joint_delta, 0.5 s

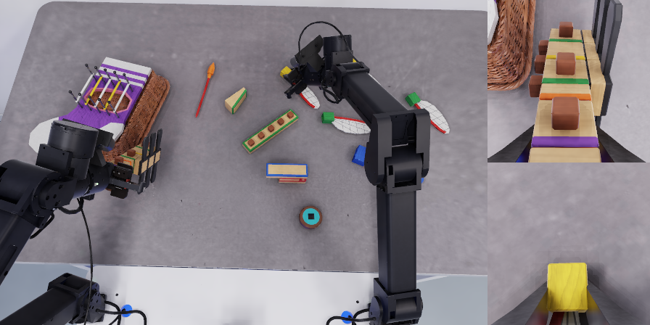R joints 9 142 112 -16 -29 -27, 597 -122 17, 50 57 -66, 74 -67 -2, 24. L joints -18 59 56 -57 -1 -1, 242 236 166, 45 -13 -88, -26 -97 0, 31. Camera -12 -14 824, 39 1 -92, 3 -100 0

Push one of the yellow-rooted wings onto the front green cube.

R501480521462505497485 L500500500500500500485
